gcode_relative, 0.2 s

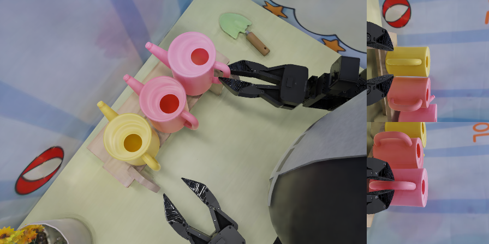R 268 -72 226, 90 44 -9, 44 -90 0, 15. L 196 182 209, 98 -16 -9, -16 -99 0, 44. Camera 210 140 764, 11 -14 -98, -77 -64 0

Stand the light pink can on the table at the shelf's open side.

T1 G91 G1 X-5.3 Y-3.4 Z5.6 A0.0 B0.0 C0.0 S0.0
T2 G91 G1 X0.0 Y0.0 Z0.0 A0.0 B0.0 C0.0 S43.6
